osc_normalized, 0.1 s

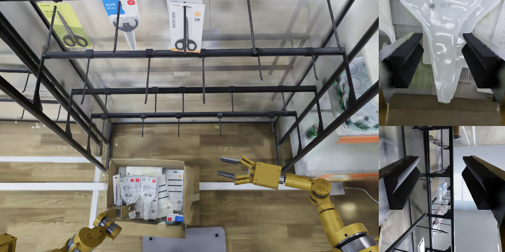R 367 -178 619, 30 93 -21, -95 31 3, 44. L 294 272 154, 27 -15 -95, -2 -99 15, 41. Camera 68 -50 1909, 35 -1 -94, -5 -100 -1

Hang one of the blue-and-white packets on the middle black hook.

[0.000, 0.000, 0.000, 0.000, 0.000, 0.000, 0.02, -0.007, 0.002, -0.008, -0.002, 0.003, 0.006, 0.12]
